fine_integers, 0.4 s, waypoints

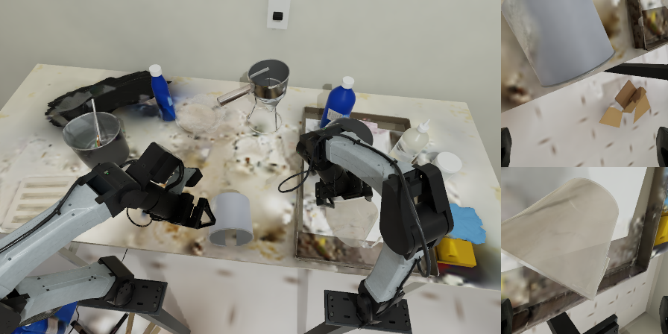R 256 -268 159, -6 -55 -83, -2 -83 55, 96. L 150 128 217, 11 -51 -85, -29 -84 47, 97. Camera -146 -8 888, 56 2 -83, 6 -100 2
25598,-26779,15855,25536,-549,-672,9633,15034,12840,21708,25862,-3455,2529,9736

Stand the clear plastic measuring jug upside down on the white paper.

28677,-30545,16201,29419,-7270,-3082,9815,19025,12729,19827,20226,-6342,-11,9816
